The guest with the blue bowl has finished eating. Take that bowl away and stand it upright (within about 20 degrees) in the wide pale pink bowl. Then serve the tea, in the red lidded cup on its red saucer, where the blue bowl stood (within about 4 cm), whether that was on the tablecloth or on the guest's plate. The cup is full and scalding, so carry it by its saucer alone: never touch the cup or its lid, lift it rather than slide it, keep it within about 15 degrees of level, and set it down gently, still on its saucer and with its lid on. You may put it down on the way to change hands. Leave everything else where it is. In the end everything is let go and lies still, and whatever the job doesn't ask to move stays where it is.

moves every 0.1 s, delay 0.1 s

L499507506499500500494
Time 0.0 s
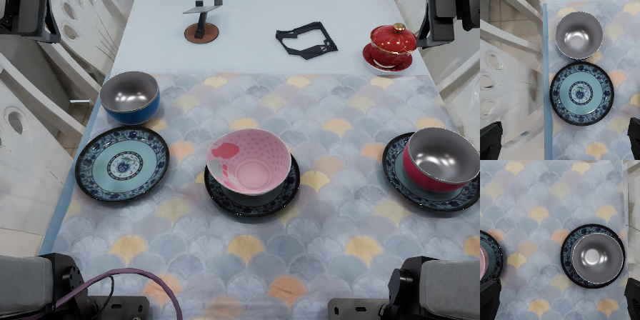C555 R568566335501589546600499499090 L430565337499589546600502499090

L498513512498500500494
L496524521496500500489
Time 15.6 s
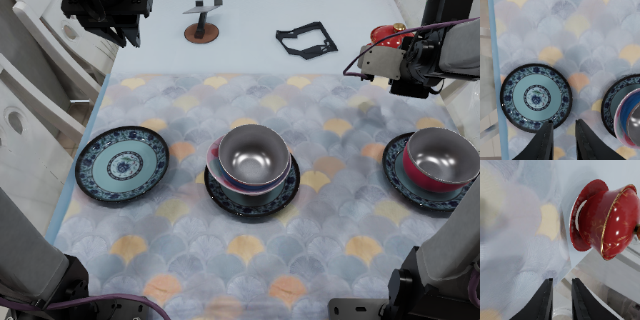C555 R582618383518569570516428567013 L459578352499597526600501501015

R502500515503498500500 L498499497
R502500515502498500500 L498500498
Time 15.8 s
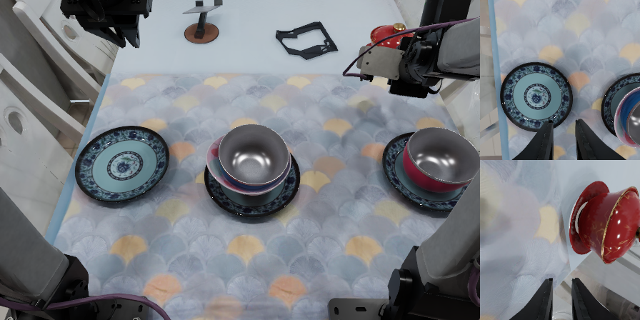C555 R582619384517569570515428568013 L459578351499597526600501501015

R502500515
R502500514
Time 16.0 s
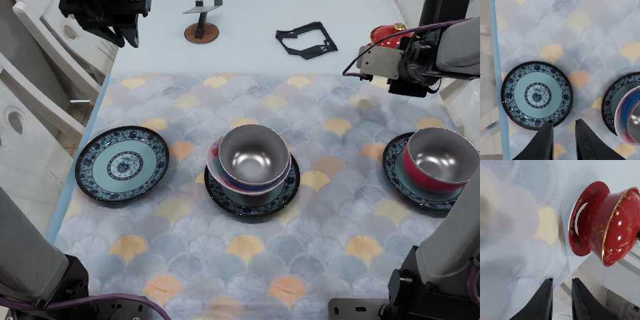C555 R583620385517569570515428568013 L459578351499597525600501501015

R501499511
R501498509
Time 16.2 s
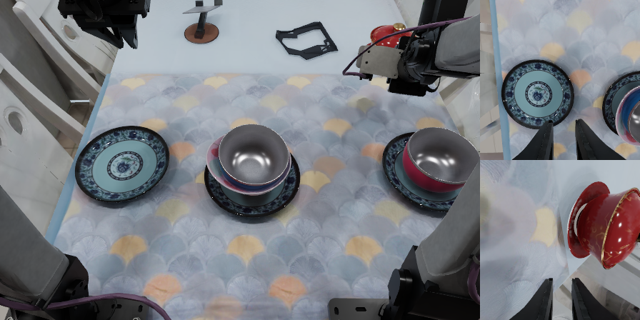C555 R583620386517569570515428568013 L458578351498597524600501502015

R501497508
R501496508502498501500
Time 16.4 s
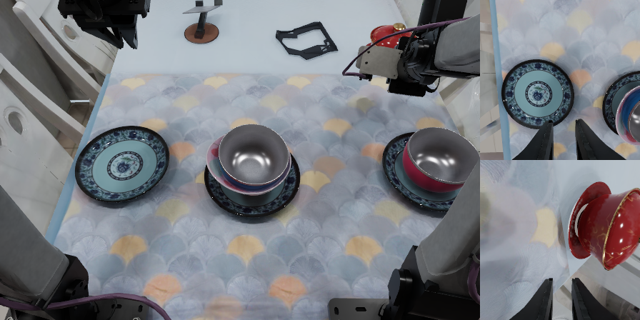C555 R583621386517569570515428568013 L458578351498597524600501502015

R501496508
R500497508
R500499506
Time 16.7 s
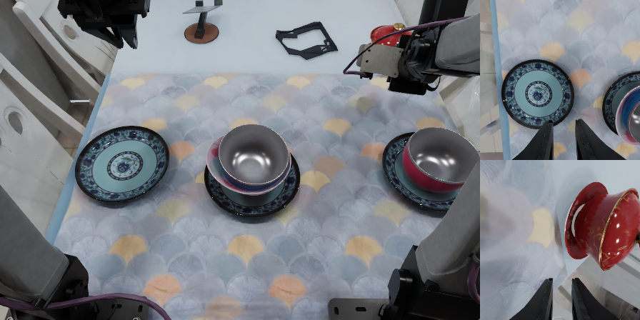C555 R583620387517569571514427567013 L458578351498597524600501502015

R499500503
hold
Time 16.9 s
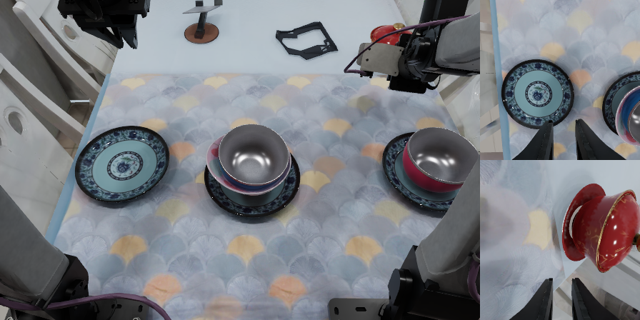C555 R583620388516569571514427567013 L458578351498597524600501502015

R500498501
R500498501
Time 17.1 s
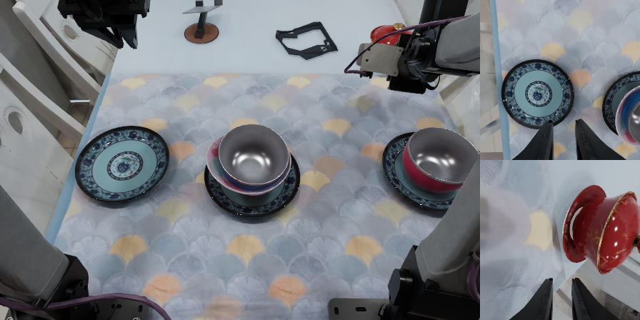C555 R583620388515569571514427567013 L458578351498597524600501502015

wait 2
R502504506502501500500
R502510512
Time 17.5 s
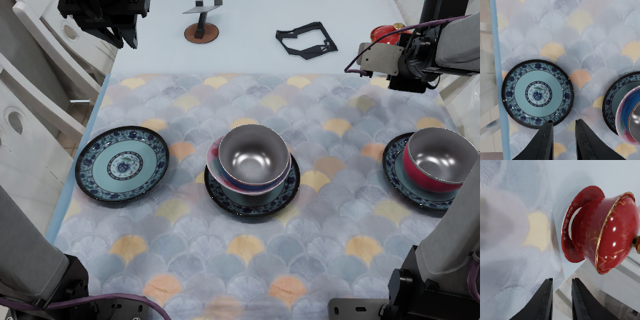C555 R583620389515568571514427567013 L458578351498597524600501502015

R503517519503500500500
R504521523503500500500
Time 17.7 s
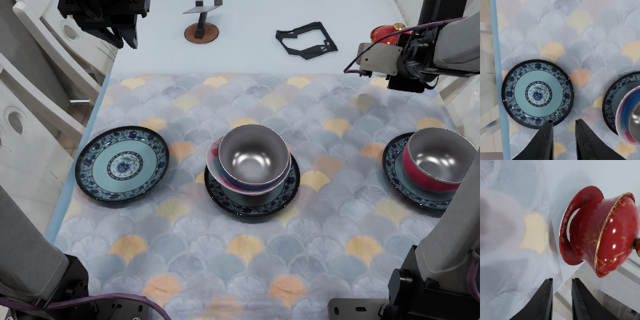C555 R583622391515568572514426566013 L458578351498597524600501502015

R504520524504500500500
R503515522504501500500
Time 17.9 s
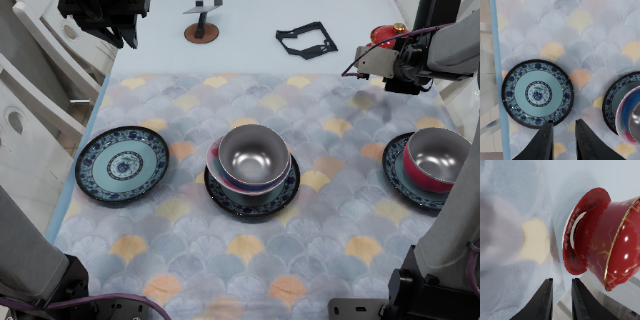C555 R584626394515568572514426566013 L458578351498597524600501502015

R502509517504501500500
R501506514504501500500
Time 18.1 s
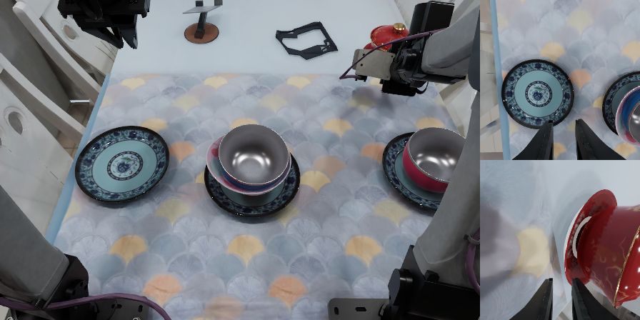C555 R585630397515567573514425565013 L458578351498597524600501502015

R501505512
R500505509
